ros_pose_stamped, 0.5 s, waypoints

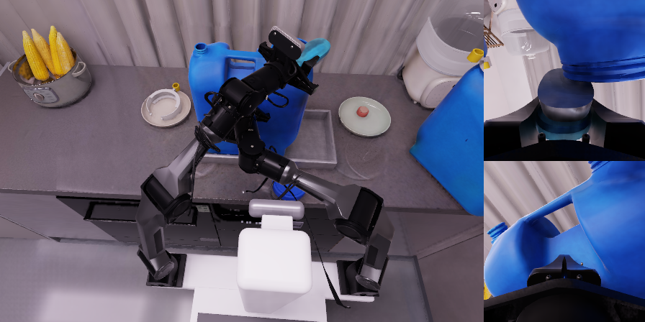R 396 80 318, 98 18 -8, 11 -84 -53, 0. L 399 -81 434, 74 -67 -10, 68 72 16, 40. Camera -155 43 857, 52 3 -85, 4 -100 -1
right_pose: {position: {x: 0.3958, y: 0.0803, z: 0.3181}, orientation: {x: -0.721, y: 0.136, z: -0.634, w: 0.245}}
right_gripper: {position: 0.0000}
left_pose: {position: {x: 0.3987, y: -0.0806, z: 0.4338}, orientation: {x: 0.324, y: 0.666, z: -0.190, w: 0.645}}
left_gripper: {position: 0.0400}

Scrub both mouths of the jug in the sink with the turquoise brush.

right_pose: {position: {x: 0.3978, y: 0.0815, z: 0.3017}, orientation: {x: -0.731, y: 0.137, z: -0.628, w: 0.228}}
left_pose: {position: {x: 0.3956, y: -0.0446, z: 0.4110}, orientation: {x: 0.275, y: 0.638, z: -0.216, w: 0.686}}
left_gripper: {position: 0.0000}
